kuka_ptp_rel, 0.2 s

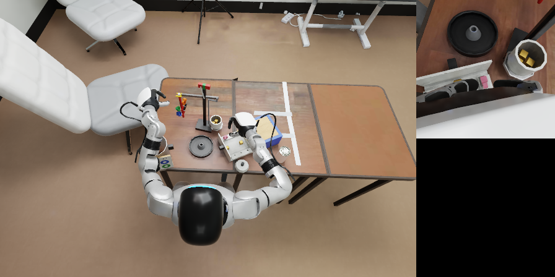R joints -25 -57 41 -4 -8 18 15, 408 -110 110, 3 58 -81, 98 14 14, 21, tips -19 118 168, -20 150 172, -20 111 95, -39 113 88, -57 125 83. L joints -44 32 -14 12 30 62 -33, 495 195 228, 47 -61 -64, 81 58 5, 22, tips 5 118 169, 5 152 171, 13 112 98, 34 115 95, 53 125 92. Camera -173 -20 1067, 49 1 -87, 4 -100 0

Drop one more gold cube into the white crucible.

R: PTP_REL {A1 3.23, A2 -3.67, A3 0.40, A4 1.89, A5 -2.27, A6 -10.18, A7 -2.38}
R: GRIP(28.6)
L: GRIP(25.5)
